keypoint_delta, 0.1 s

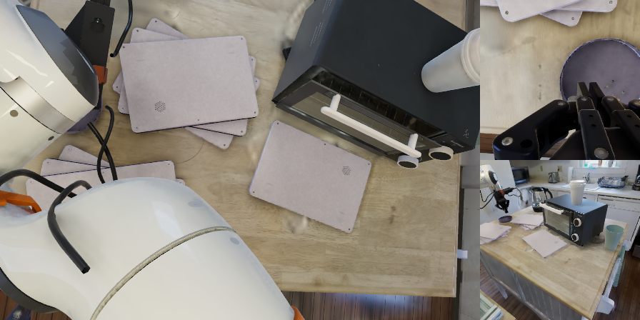R -132 664 189, 12 99 9, -10 10 -99, 8. Camera 735, 26 96 8, 97 -26 0

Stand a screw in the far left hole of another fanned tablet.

R499493471490503495484502486
